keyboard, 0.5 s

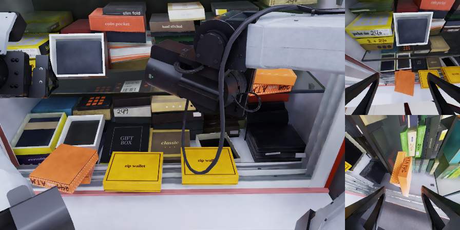R 135 208 469, 47 28 84, 13 -96 24, 74. L -265 192 429, 4 54 84, 100 0 -4, 98. Camera 495, 0 52 85, 100 1 0

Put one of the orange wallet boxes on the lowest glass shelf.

R> a2 f1 w4 q1 j1 x1
